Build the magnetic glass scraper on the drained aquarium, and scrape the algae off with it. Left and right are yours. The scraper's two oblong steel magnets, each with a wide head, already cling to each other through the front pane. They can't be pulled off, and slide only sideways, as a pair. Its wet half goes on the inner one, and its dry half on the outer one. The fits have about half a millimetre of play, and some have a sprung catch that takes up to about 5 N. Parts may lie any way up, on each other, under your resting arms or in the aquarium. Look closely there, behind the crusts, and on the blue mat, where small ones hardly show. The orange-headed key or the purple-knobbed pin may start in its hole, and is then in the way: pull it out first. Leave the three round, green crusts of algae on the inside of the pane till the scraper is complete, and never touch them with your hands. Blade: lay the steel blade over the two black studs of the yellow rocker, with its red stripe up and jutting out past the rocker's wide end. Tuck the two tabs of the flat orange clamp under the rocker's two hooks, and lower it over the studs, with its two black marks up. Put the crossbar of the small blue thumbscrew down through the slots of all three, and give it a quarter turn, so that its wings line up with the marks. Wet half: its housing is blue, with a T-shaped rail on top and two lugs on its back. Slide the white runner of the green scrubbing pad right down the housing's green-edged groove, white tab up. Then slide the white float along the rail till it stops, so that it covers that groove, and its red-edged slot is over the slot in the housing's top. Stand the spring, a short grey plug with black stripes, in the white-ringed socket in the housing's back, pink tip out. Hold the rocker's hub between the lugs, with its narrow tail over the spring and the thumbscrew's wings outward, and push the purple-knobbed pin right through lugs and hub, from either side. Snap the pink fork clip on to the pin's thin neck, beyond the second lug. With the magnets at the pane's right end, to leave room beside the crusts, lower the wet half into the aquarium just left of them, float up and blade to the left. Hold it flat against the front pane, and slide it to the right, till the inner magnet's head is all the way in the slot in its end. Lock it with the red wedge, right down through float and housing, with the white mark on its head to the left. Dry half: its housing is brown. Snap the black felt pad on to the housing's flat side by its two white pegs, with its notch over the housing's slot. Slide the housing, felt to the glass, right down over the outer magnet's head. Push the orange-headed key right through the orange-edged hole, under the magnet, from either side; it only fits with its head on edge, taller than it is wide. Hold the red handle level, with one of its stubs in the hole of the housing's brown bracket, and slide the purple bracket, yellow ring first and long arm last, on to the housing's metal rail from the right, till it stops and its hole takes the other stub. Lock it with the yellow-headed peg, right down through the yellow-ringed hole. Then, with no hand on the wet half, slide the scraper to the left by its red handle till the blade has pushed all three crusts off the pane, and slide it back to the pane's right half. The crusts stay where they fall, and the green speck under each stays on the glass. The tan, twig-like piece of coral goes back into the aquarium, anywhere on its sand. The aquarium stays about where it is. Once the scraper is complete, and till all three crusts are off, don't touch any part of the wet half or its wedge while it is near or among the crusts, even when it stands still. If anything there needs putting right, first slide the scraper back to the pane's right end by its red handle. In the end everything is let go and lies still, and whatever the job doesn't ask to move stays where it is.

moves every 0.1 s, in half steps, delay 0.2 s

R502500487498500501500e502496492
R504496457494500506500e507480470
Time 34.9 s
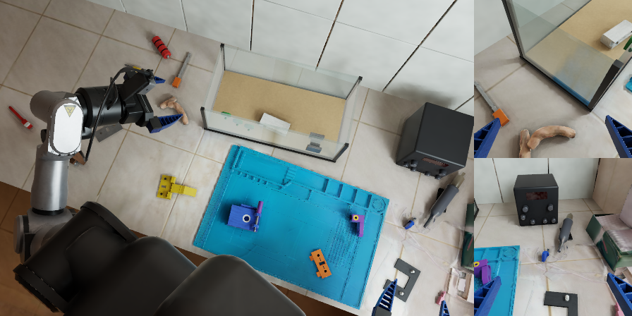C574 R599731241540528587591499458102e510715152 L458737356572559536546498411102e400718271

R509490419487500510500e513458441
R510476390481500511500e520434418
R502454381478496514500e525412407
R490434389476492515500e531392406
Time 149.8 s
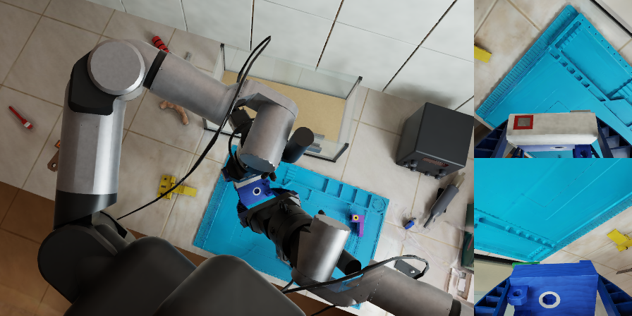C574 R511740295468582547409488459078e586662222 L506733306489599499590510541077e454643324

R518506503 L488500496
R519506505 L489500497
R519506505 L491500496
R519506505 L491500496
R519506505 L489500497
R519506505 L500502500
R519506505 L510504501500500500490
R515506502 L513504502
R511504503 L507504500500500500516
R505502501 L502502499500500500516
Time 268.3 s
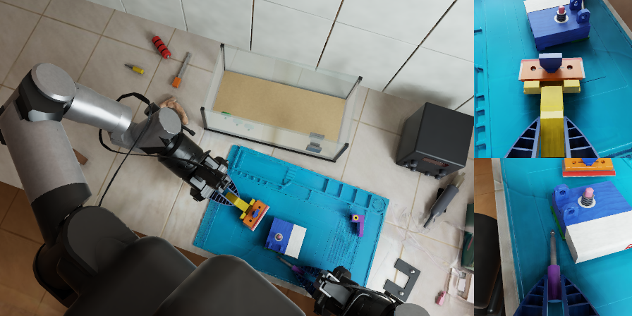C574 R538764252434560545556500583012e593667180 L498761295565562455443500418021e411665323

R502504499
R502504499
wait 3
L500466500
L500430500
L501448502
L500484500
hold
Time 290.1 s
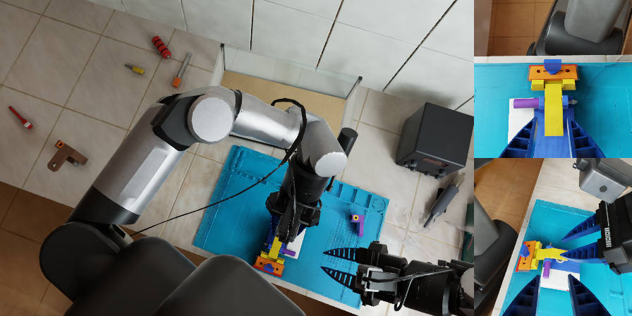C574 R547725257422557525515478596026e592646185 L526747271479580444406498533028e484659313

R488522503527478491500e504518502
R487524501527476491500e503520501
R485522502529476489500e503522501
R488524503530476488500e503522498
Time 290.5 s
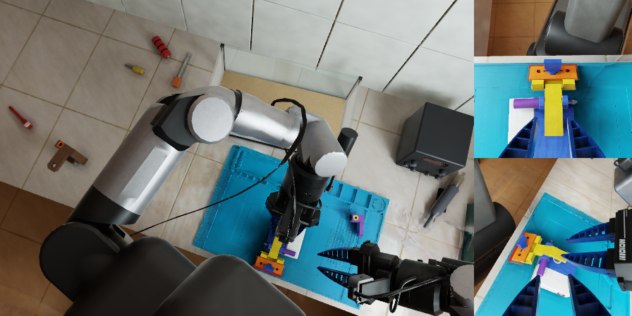C574 R545729257422558522496459591026e593649186 L526747271479580444406498533028e484659313

R485522502533474489500e502524499
R486524504535472488500e502528499
R485524507537472487500e501530497
R485522509538472489500e500530496
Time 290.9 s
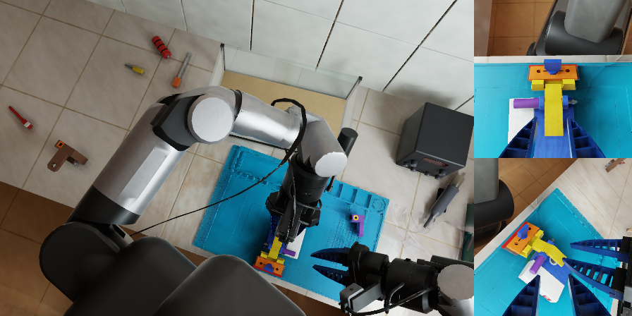C574 R543735257423561522474440575026e594654185 L526747271479580444406498533028e484659313

R486520508539472488500e500530496
R487522510541472487500e499530491
R487520510543472486500e499532491
R489520513544472485500e498532489
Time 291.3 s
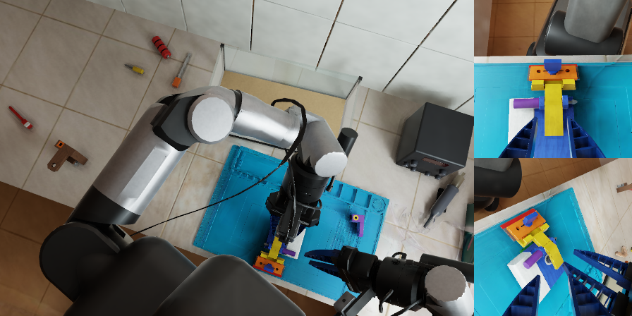C574 R541739259425562524452425546026e594660184 L526747271479580444406498533028e484659313

R492518514544472485500e495532489
R493518516545472482500e495534489
R494518518547474481500e493534485
R494514518547474481500e492534484
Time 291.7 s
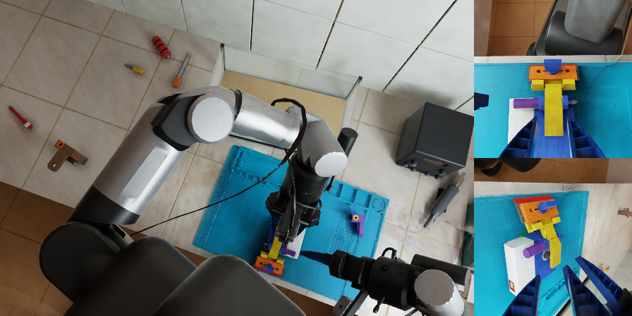C574 R540744262428563529435424507026e593666182 L526747271479580444406498533028e484659313

R499514517546474479500e491534482
R503512520546476476500e490532480
R508512521548478475500e489532478
R510510520547478474500e488532477
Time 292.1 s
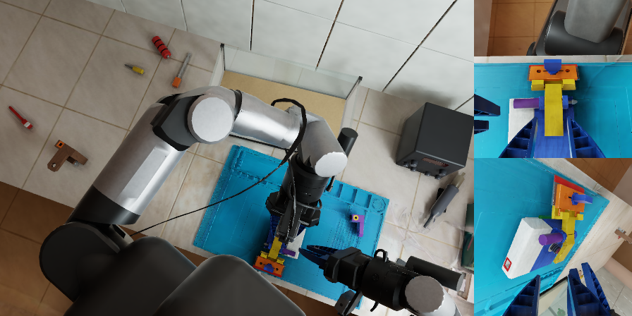C574 R541747266433564537426441468026e591673178 L526747271479580444406498533028e484659313

R516510518545478470500e487532475
R519508519545480470500e484530474
R523508519544482468500e483528473
R527508514542482465500e481528469
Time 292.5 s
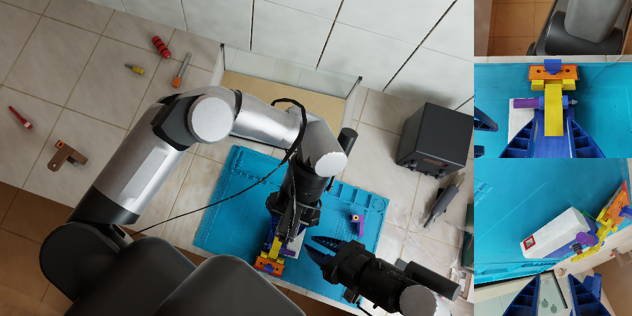C574 R544749270440563549425476439026e589679173 L526747271479580444406498533028e484659313

R532506513541484463500e480526468
R537506510540484462500e480524468
R542506507536486459500e477522467
R547504504535488458500e477520467
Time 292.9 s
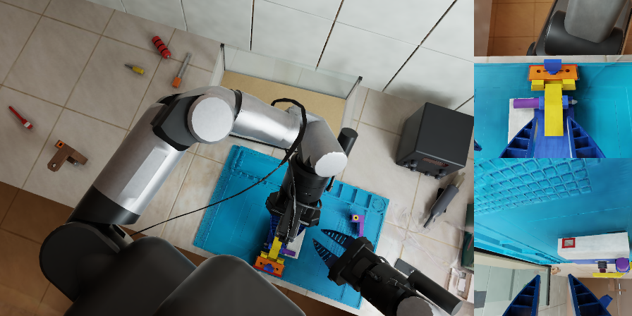C574 R551751273450562560434518427026e585684167 L526747271479580444406498533028e484659313

R548502501531488455500e476518465
R553506495528488454500e475516466
R555502494527488453500e475514466
R561504488522490451500e474512465
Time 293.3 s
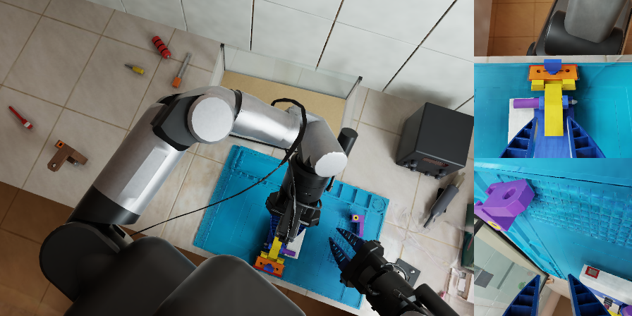C574 R562752274465561571456556430026e580687160 L526747271479580444406498533028e484659313

R561502484519490451500e472510466
R563502480519492451500e471506464
R563502473515492451500e471504464
R563502469509492450500e472502466
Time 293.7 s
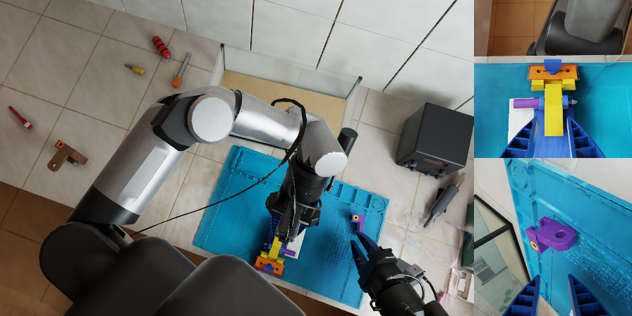C574 R575753271482559578488578438026e575690154 L526747271479580444406498533028e484659313

R565498468509492450500e471502468
R562498464507492451500e471500468
R564498459503494451500e471498468
R560496456499492452500e472496470
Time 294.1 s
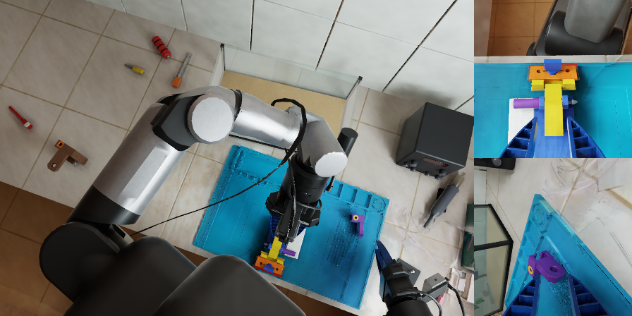C574 R589753264498558581524579444026e569690147 L526747271479580444406498533028e484659313

R557494456498492454500e473496472
R556494454496494455500e473494475
R555494452494494456500e473492475
R551492453494492459500e475492475
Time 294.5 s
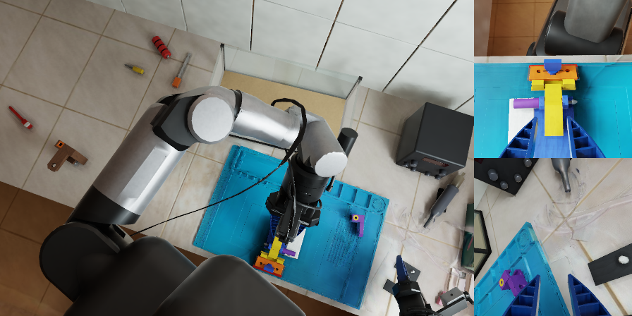C574 R601752255514557581553564445026e564689142 L526747271479580444406498533028e484659313

R548492452492494460500e476492477
R545492451489496462500e476490480
R538490455489494467500e479490480
R537488456490494469500e480490482
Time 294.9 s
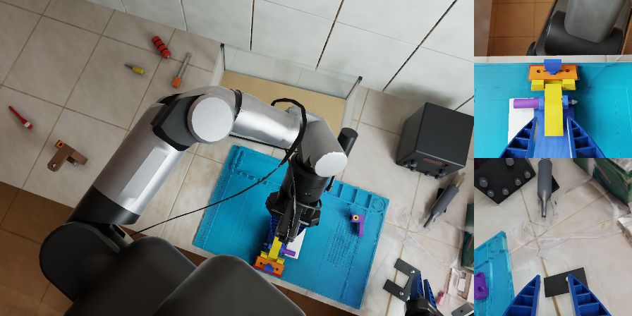C574 R611751245527557578573541445026e559687137 L526747271479580444406498533028e484659313

R535490458491496470500e481490484
R530490461491496473500e482492485
R526490465490496476500e484492489
R522490470492496479500e487492489
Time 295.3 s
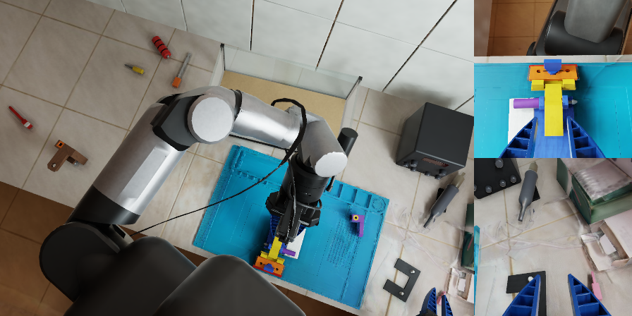C574 R618749237536555575583519447026e556685134 L526747271479580444406498533028e484659313

R519492474491496482500e488494491
R516492476493498485500e490494492
R511492484495498489500e491494494
R509496488496498493500e495496496
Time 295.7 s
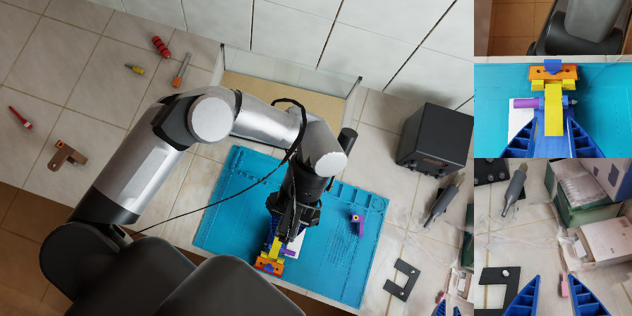C574 R623747232541555573586504449026e553684132 L526747271479580444406498533028e484659313

R505496492e496498498
R501498495e496500498
hold
hold
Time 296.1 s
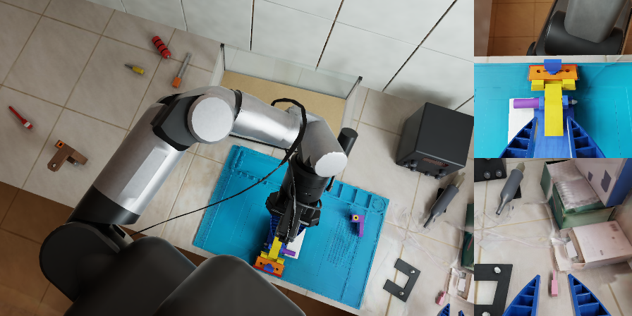C574 R624746230542555572586500450027e553684132 L526747271479580444406498533028e484659313

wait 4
R505526504e501520509
R510576513e508548528
R509590518e511552533
R503552512e507528519
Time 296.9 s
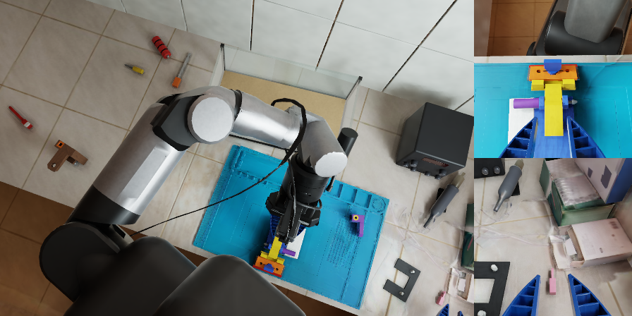C574 R625753231542555572587499450027e553687133 L526747271479580444406498533028e484659313

R501510506
hold
hold
hold
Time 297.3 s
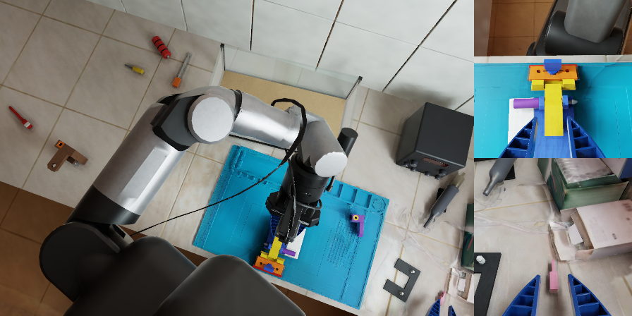C574 R625759232542555572586501450027e554693137 L526747271479580444406498533028e484659313

R504512507e499514510
R511536519503502501500e506532525
R509546523e511532529
R504526514e508516516
R501506506
hold
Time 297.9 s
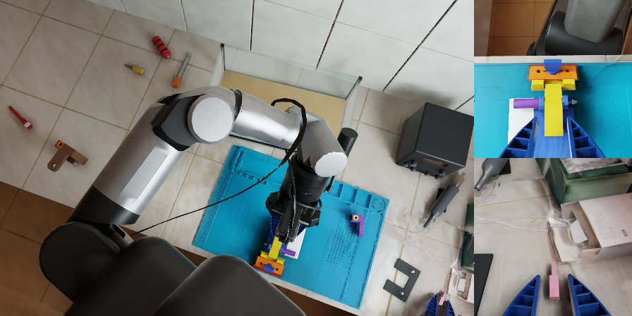C574 R626766235542554573586501449027e555696140 L526747271479580444406498533028e484659313

hold
hold
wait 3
R499502498502500499474
R499504498502500499474
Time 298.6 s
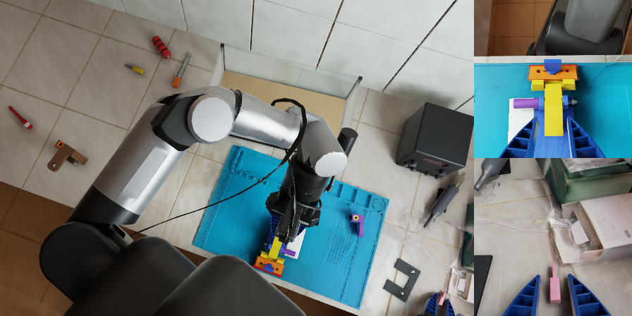C574 R627765235542554573586501449027e555697140 L526747271479580444406498533028e484659313

R501504497498500501487
R501504497498500501493
R498504497497500499493
R498504497497500499493
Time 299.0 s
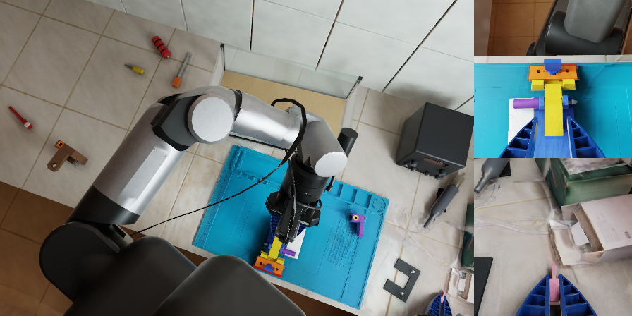C574 R627765236543553573586502449009e555697141 L526747271479580444406498533028e484659313

R496504498
R496504498
R498504497
R498504497
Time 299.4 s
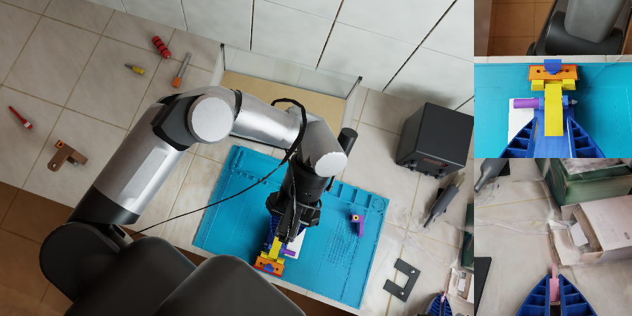C574 R627765236543553573586501449008e555697141 L526747271479580444406498533028e484659313

R498504497
R498504497
R498504497
R498504497
R498504497
R496504498
R497504499
Le498502501
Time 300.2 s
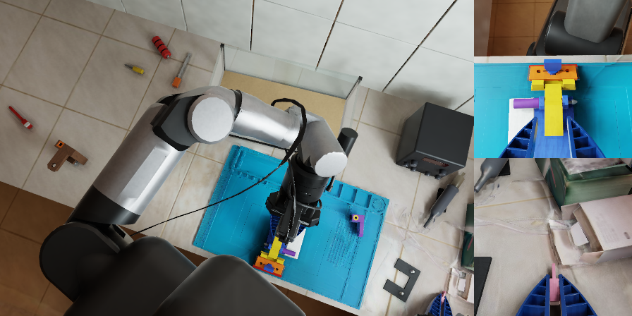C574 R627765236543553573586501449008e555697141 L526747271479580444406498533028e483659313

R499502498 L499500494496502498500e498504501
R499502498 L497500488492506495500e497508502
R497504499 L496500479490508495500e496512505
R497504499 L496498474488510491500e494516506
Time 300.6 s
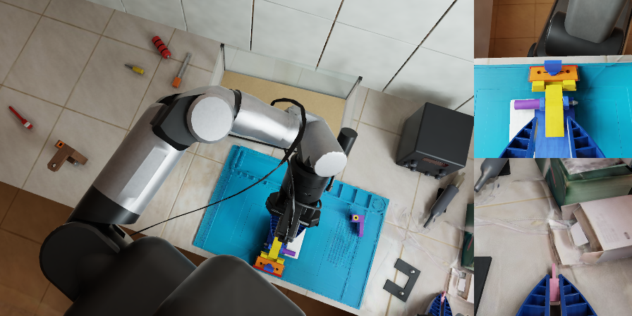C574 R627765236543553573586501449008e555697141 L525747270479579442406501535028e483660313

L495496468485512491500e493518507
L496494463483514487500e493522507
L496492458479516485500e490526506
L494490456477516481500e486528508
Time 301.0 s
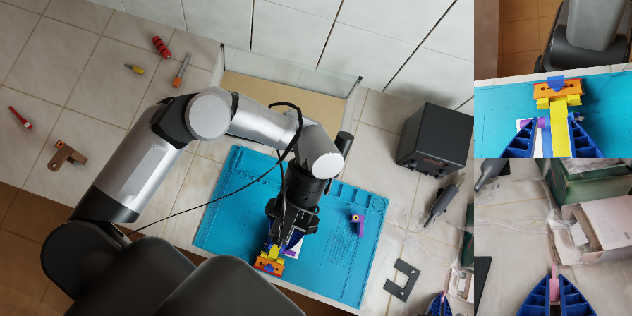C574 R627765236543553573586501449008e555697141 L525747264479574436410512543028e482663315

L495486454476518480500e485532509
L497482453474518476500e484534508
L496478451472518473500e482536509
L497474453470518469500e477538509
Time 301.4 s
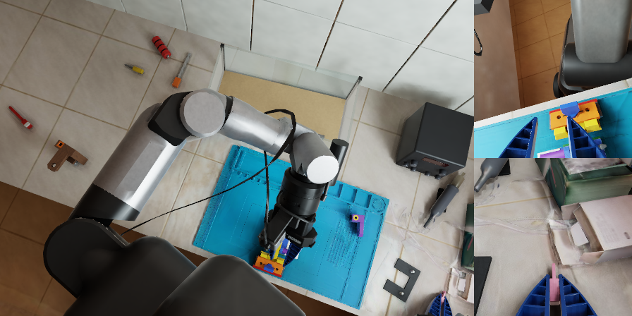C574 R627765236543553573586501449008e555697141 L524744254481565427420534550028e479669316

L500470453469518465500e476540507
L500466458470516462500e474542507
L502462461469514460500e471544506
L502458466469512458500e467544504
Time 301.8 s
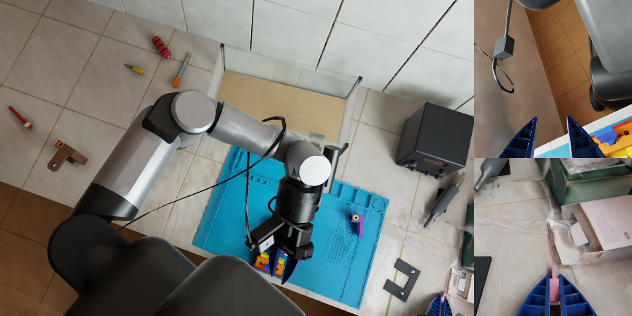C574 R627765236543553573586501449008e555697141 L523737245485552416440563550028e474677317

L503456470469510453500e464544503
L505454478471508449500e462546502
L507452484472504447500e460546499
L506448491473502444500e457546498
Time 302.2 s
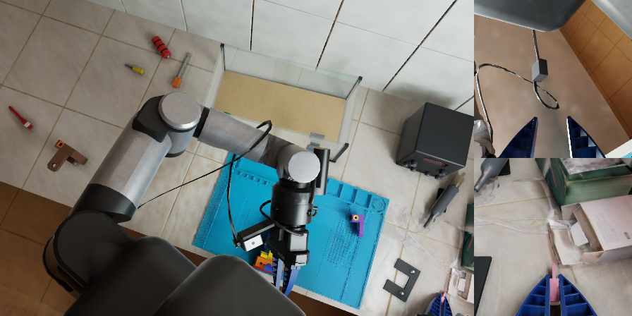C574 R627765236543553573586500449008e555697141 L524728239493537407471588537028e467686318

L506450499476498445500e455546495
L507450507479496443500e453544491
L507452515481492439500e450544491
L506454522485488437500e446542488
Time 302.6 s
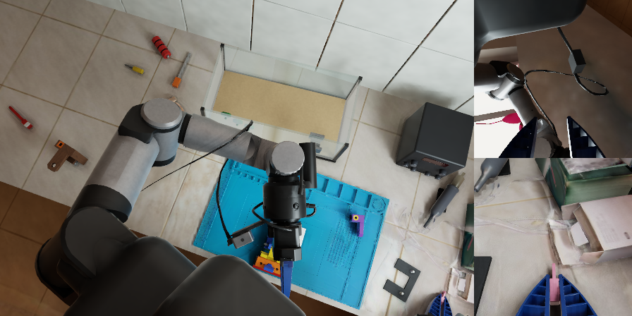C574 R627765236543553573586501449008e555697141 L526718238505520402513597521028e458695317

L504458530490486438500e444540485
L502460538493482439500e443538483
L498462543497480438500e439534481
L496468547500476439500e438532479
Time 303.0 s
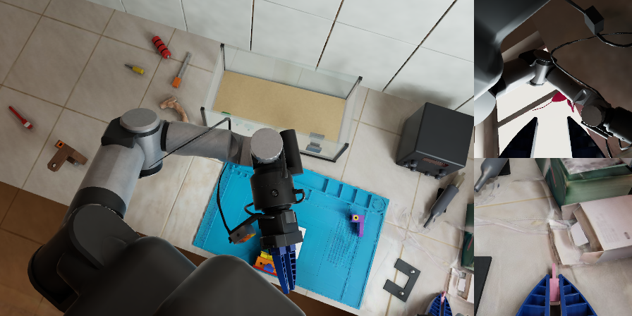C574 R627765236543553573586500449008e555697141 L527708244520506402555582517028e447703314

L494472551505474439500e439528477
L490478556509472443500e437526473
L484482559515472444500e438522472
L481486561519470446500e437518470
